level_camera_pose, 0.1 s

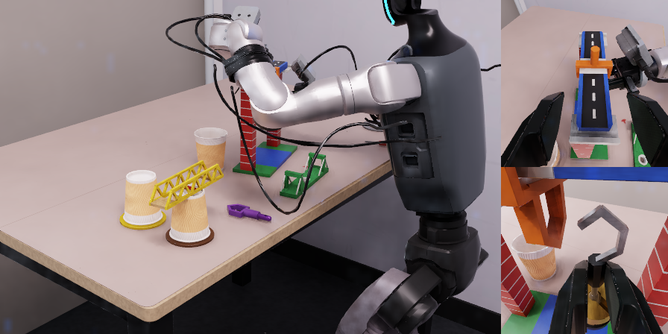R 43 438 1486, -97 17 15, 15 1 99, 13. L 14 327 1392, 33 42 84, 93 -2 -36, 56. Camera 564, 0 37 93, 100 -1 0
R511610621403517515515501599013 L503582598533542584593498464056

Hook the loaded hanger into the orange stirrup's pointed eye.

R511609620403518516516500599000 L503582598533542584593498464057
